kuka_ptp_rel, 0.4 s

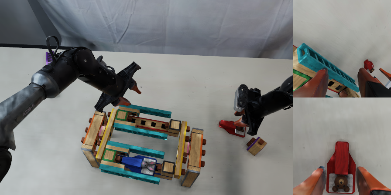R joints -13 114 -72 27 56 -104, 377 -300 76, 11 35 -93, 96 -27 1, 34. L joints -15 105 -84 -29 55 -49, 368 53 199, 20 -49 -85, 58 -64 51, 35. Camera -7 -9 758, 55 3 -83, 5 -100 0

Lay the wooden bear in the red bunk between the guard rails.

R: PTP_REL {A1 -0.43, A2 1.71, A3 0.66, A4 0.69, A5 -1.87, A6 -1.73}
R: GRIP(35.1)
L: GRIP(35.0)
